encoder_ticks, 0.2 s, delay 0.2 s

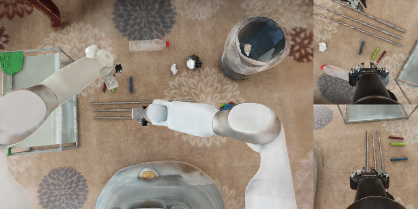R joints 6 77 -95 69 57 -20 -11, 389 47 53, 2 36 -93, 100 -5 0, 21. L joints -22 -78 112 -48 -1 -22 29, 609 142 118, 17 -3 -98, -35 93 -9, 24. Camera 309 -32 1063, 14 -2 -99, -4 -100 1
2118,2921,968,2834,2700,1822,1919,21,1801,1158,3320,1504,2036,1802,2382,24

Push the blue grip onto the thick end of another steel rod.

2111,2916,978,2834,2695,1819,1916,21,1940,1044,3330,1753,2248,1665,2222,25
